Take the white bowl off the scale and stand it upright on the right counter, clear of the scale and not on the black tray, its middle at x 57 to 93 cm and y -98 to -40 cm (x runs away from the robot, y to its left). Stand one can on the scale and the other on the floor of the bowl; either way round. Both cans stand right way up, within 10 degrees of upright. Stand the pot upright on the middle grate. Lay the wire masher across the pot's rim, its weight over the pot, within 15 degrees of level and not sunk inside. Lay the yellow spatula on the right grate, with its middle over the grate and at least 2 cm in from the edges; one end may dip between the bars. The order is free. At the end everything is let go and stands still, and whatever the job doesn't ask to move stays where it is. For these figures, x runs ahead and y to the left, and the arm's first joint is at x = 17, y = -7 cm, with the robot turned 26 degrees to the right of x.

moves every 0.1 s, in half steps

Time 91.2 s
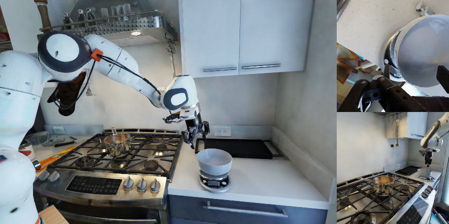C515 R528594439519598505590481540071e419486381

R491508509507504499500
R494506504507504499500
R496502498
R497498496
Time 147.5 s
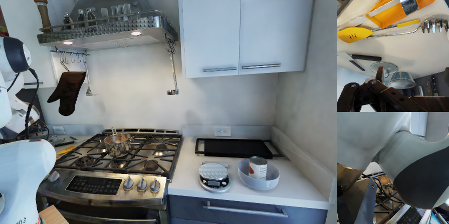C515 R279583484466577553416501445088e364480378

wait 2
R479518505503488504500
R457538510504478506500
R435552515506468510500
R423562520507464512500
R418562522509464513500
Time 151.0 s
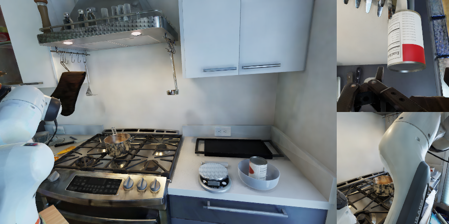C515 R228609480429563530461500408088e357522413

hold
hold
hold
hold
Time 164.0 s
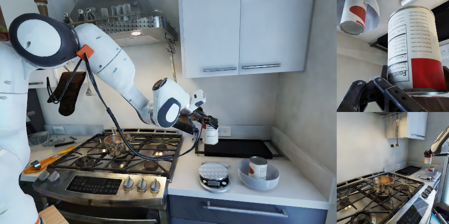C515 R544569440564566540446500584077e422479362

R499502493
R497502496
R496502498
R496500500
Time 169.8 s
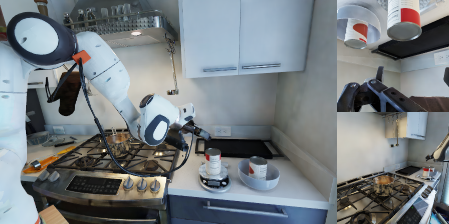C515 R532578433566563542446500584088e418478363

R404430446496500509500
R403432448496500507500
R404432446496500507500
R407434445496502507500
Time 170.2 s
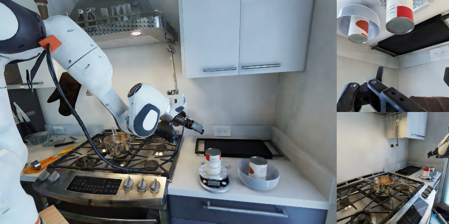C515 R525569429565563542446500584088e408472356

R408434441495502506500
R408434441495502506500
R424454456496502507500
R437474469497502505500
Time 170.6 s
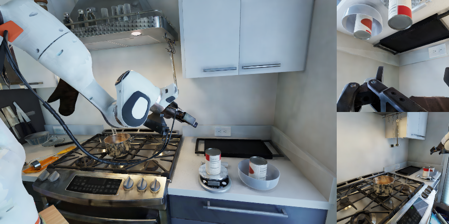C515 R516558423565564541446501584088e395469347

R452494479499502506500
R464506482497502505500
R471510486497500505500
R475508488497500505500
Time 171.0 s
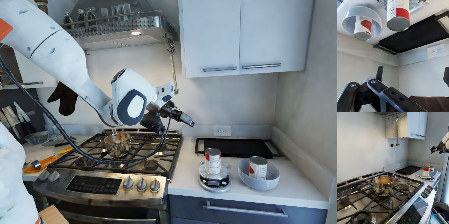C515 R513558422564564541446500584088e392468344

R479502488
R485498490
R489496495
R495498497
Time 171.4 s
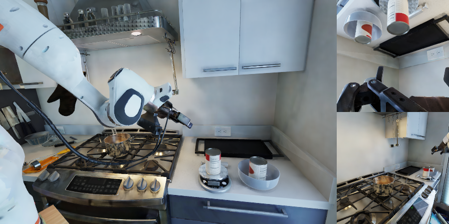C515 R511558421564566541446500584088e390468342

hold
hold
R504502502
R503502504
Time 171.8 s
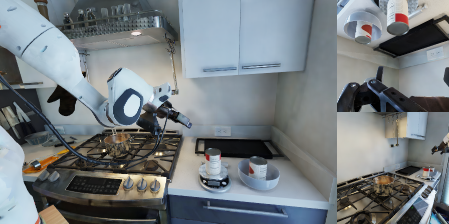C515 R511558421563566541446500584088e389468342

R503502504
R503502504
R503502504
R504502502
R504502502
R503502504
R503502504
R504502502
R505500503
R505500503
R505498503
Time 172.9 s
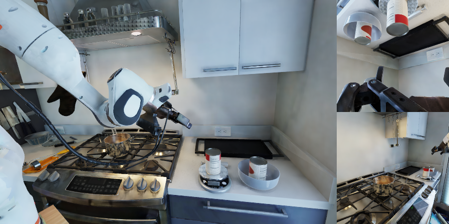C515 R510558421563566541446500584088e390468342

R505496503
R504496500
hold
R497502510e501500507
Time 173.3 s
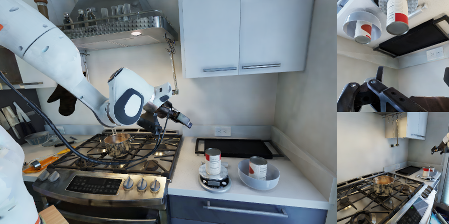C515 R511558421563566541446500584088e390468343

R485508544498494504500e508500515
R466518597498488508500e522502527
R436532656496482513500e537506543
R401544714493476519500e547510563
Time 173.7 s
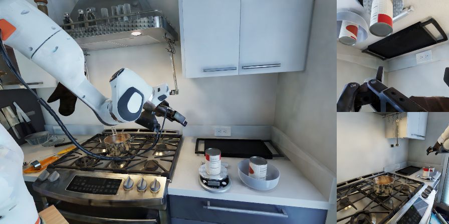C515 R506560432560568543442500581088e391468345

R362556757489472522500e552516584
R397544690492480516500e541514567
R368552705490478515500e537520583
R324562721488476514500e531528600
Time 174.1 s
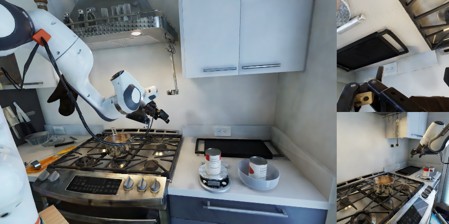C515 R485567466546575548431497572088e397470355

R359548669490482511500e521522579
R302558694489478513500e511532599
R248566703487476509500e494542615
R304550653488484505500e492534592
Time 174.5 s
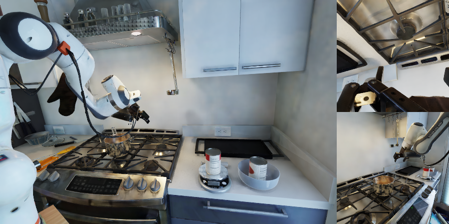C515 R454575495534580549422495562088e399474369

R249560660488482505500e476546607
R204566653489480504500e457556615
R273550611493486501500e463546589
R223558604495486502500e444556595
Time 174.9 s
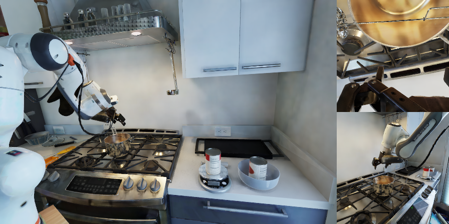C515 R410584518525584548415495553088e394480383

R192560587498486499500e424564594
R270544560499490497500e440552571
R235548545499490497500e423560569
R222548526501492498500e411566563
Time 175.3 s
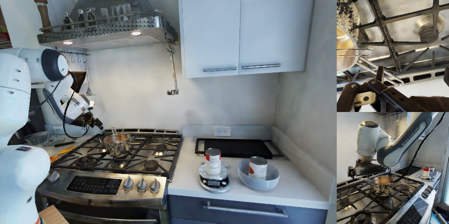C515 R362592527520585549411495545088e382488395

R297534518e432552547
R280538503504496500500e422556542
R286536490505496498500e419556534
R289534481507496499500e417556528
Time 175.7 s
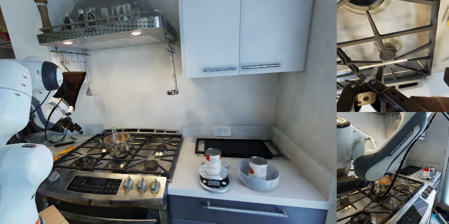C515 R326598526517584552409493542088e371496401

R314530475504498500500e423550520
R371522481e445538513
R437512496e469524509
R485504508
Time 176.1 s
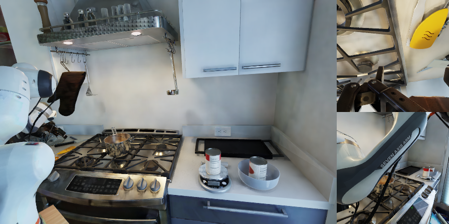C515 R304601522516583553409491540088e362501403

R506502510
R508500506
R504502500
R502502496
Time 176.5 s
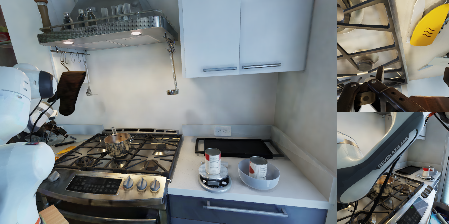C515 R305601523516583553409491541088e362502403

R500502496
R500502496
R497500496
hold
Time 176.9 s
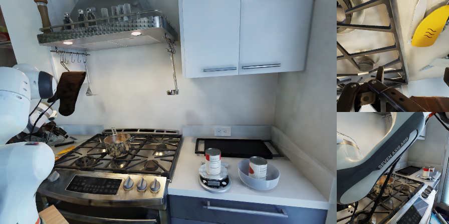C515 R305601523517583553409492541088e362502403

hold
hold
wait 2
R494522517503500499500
R484546532
